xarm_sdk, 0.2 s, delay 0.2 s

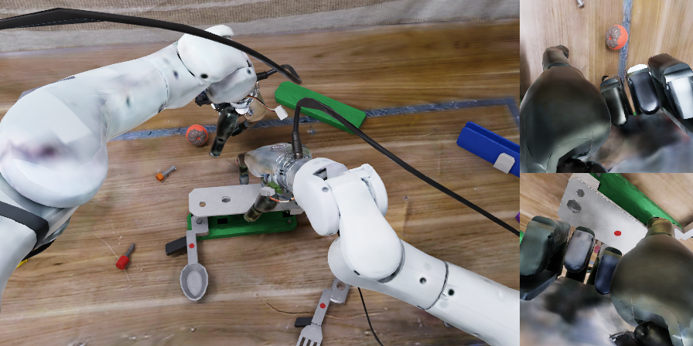R 531 -19 82, 3 26 -97, -100 7 -1, 52, tips -15 -129 247, -14 -193 248, 5 -144 145, 30 -140 147, 46 -147 132. L 666 15 78, 8 57 -82, 80 -53 -30, 64, tips -53 129 237, -52 204 234, -22 150 141, 1 149 140, 15 160 128. Camera 29 42 881, 57 -9 -82, -15 -99 0
right.set_servo_cartesian([531.4, -19.1, 81.9, -179.5, 15.1, -94.1])
right.set_gripper_position(465)
right.move_thumb(-14.9, -129.0, 247.2)
right.move_index(-14.2, -193.1, 248.2)
right.move_middle(4.7, -144.0, 145.3)
right.move_ring(29.8, -139.6, 146.7)
right.move_little(46.4, -147.2, 132.4)
left.set_servo_cartesian([666.4, 14.6, 78.0, -160.1, -29.9, 46.4])
left.set_gripper_position(576)
left.move_thumb(-53.2, 128.5, 236.7)
left.move_index(-51.8, 204.4, 234.1)
left.move_middle(-21.8, 149.8, 141.5)
left.move_ring(0.9, 149.0, 140.3)
left.move_little(15.2, 159.9, 128.1)

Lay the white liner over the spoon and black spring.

right.set_servo_cartesian([533.5, -12.0, 66.6, -179.4, 15.2, -93.5])
right.set_gripper_position(72)
right.move_index(-14.2, -193.0, 248.2)
right.move_little(46.3, -147.3, 132.4)
left.set_servo_cartesian([666.4, 14.4, 78.1, -160.2, -29.8, 46.3])
left.set_gripper_position(591)
left.move_thumb(-53.0, 129.0, 236.8)
left.move_index(-51.5, 203.6, 234.2)
